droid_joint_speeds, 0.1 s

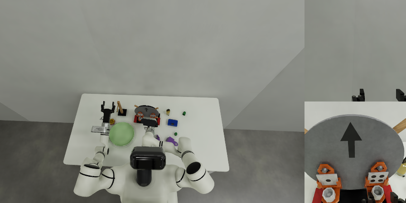R joints 51 126 -141 -79 -9 88 91, 423 -41 108, 72 -11 -68, -16 -99 -1, 34. L joints -21 -120 102 24 -24 71 -7, 505 265 249, 94 -10 33, -11 -99 2, 60. Camera -86 -41 1330, 49 0 -87, -2 -100 -1

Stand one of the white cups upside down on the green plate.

[0.09, -0.03, -0.03, 0.27, 0.08, -0.24, 0.08, 0.43, 0.00, 0.00, 0.00, 0.00, 0.00, 0.00, 0.00, 0.00]
